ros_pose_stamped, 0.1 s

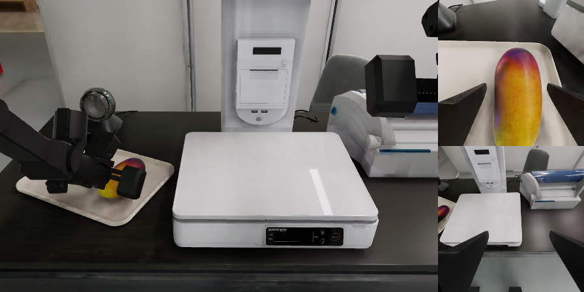R 350 -248 321, 76 2 -65, 0 -100 -2, 86. L 582 224 37, 71 -28 -65, -37 -93 -1, 86. Camera -49 -2 506, 85 1 -52, 1 -100 0
right_pose: {position: {x: 0.3501, y: -0.2484, z: 0.3214}, orientation: {x: -0.908, y: 0.003, z: -0.418, w: 0.010}}
right_gripper: {position: 0.0860}
left_pose: {position: {x: 0.5816, y: 0.2243, z: 0.0375}, orientation: {x: 0.890, y: -0.175, z: 0.414, w: 0.075}}
left_gripper: {position: 0.0860}

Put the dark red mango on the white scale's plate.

right_pose: {position: {x: 0.3501, y: -0.2484, z: 0.3214}, orientation: {x: -0.908, y: 0.003, z: -0.419, w: 0.010}}
left_pose: {position: {x: 0.5847, y: 0.2234, z: 0.0317}, orientation: {x: 0.890, y: -0.173, z: 0.415, w: 0.075}}
